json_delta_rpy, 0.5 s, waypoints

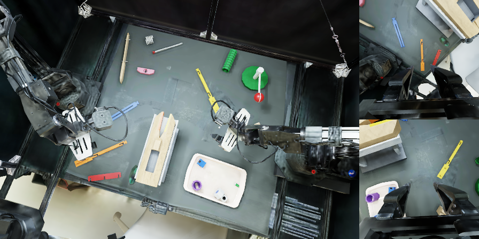R 13 -124 103, 16 57 -80, 95 -30 -2, 62. L -153 270 195, 7 -9 -99, -78 -62 0, 47. Camera -204 -40 936, 24 7 -97, 26 -97 0

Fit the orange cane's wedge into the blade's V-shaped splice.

{"left": {"position": {"x": -58.4, "y": 65.2, "z": -151.2}, "rotation": {"roll": 5.4, "pitch": 3.1, "yaw": 0.4}, "grip": 0.74}}
